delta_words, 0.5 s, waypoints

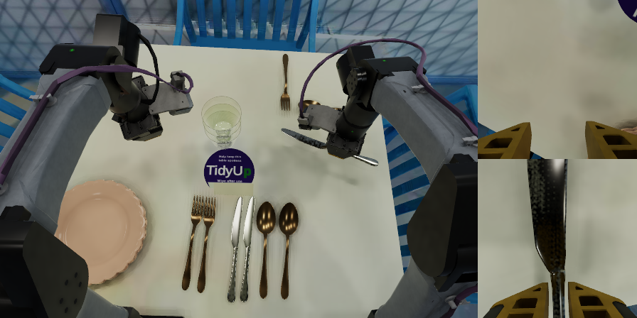R 220 616 284, 0 100 -2, 40 2 92, 9. L -182 538 310, 2 97 26, 34 23 -91, 34. Camera 698, 0 92 38, 100 0 0

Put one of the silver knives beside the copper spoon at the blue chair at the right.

R right 43 down 36 away 104 tipaway 3 ccw 21 close 9 L right 1 near 1 tipaway 0 open 1
